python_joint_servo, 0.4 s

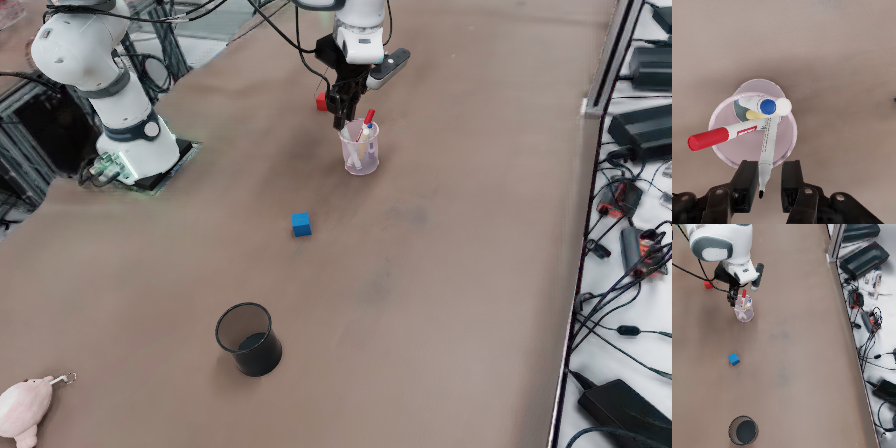R joints 17 13 -1 -121 2 121 27, 483 147 131, -23 -4 -97, -18 -98 8, 20. Camera 878 -596 738, -35 57 -74, 91 41 -12
arm.servo_j([0.298, 0.234, -0.019, -2.116, 0.030, 2.118, 0.466])
arm.gripper.move(0.020)

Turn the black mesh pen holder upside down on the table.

arm.servo_j([0.291, 0.171, -0.017, -2.065, 0.037, 1.997, 0.450])
